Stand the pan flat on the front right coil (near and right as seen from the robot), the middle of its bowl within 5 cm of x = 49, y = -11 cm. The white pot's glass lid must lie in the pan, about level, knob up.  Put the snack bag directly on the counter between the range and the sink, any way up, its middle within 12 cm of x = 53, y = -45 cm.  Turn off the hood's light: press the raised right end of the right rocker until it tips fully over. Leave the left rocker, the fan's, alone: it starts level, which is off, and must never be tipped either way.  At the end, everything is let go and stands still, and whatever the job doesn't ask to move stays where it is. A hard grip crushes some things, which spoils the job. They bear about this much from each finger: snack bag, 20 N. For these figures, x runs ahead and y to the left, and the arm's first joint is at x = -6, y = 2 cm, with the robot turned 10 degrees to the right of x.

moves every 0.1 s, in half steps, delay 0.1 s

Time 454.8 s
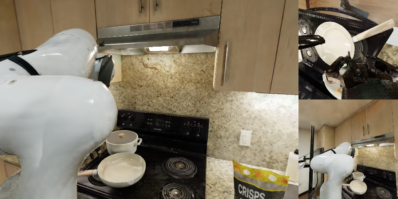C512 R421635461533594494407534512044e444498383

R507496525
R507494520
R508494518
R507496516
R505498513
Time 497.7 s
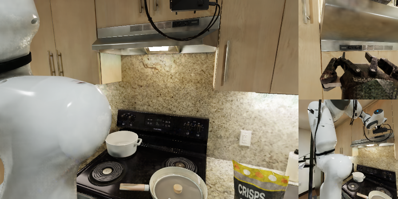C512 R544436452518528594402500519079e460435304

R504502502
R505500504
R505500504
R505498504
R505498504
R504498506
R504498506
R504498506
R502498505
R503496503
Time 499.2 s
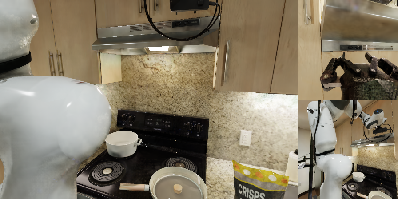C512 R544436452519528594402500519079e460435304

hold
hold
hold
hold
hold
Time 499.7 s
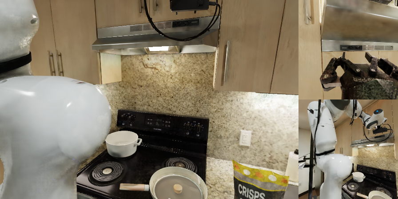C512 R544436452519528594402500519079e460435304

hold
hold
hold
hold
hold
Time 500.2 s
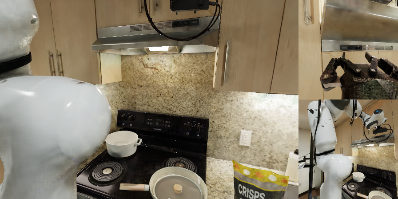C512 R544436452519528594402500519079e460435304

hold
hold
hold
hold
hold
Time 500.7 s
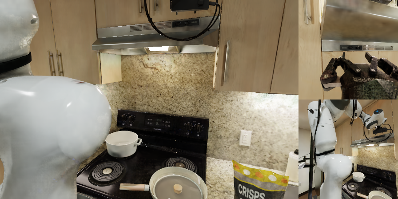C512 R544436452519528594402500519079e460435304

done
